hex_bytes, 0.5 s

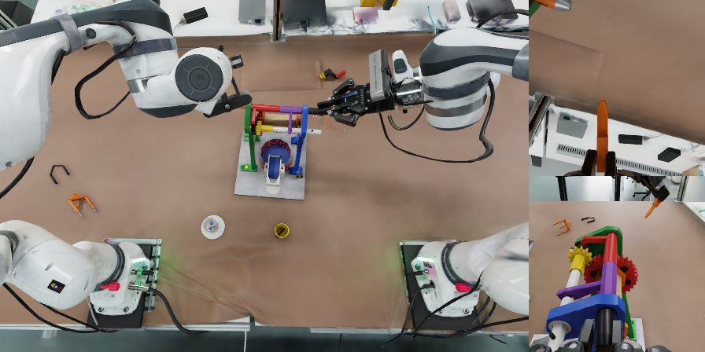R 142 608 402, -87 48 9, 8 -3 100, 16. L -137 574 516, -8 72 69, -95 15 -27, 8. Camera 930, -3 94 33, 100 3 0

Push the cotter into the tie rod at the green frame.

800800800800800800FF38B06326C590A7CDA3CFFF
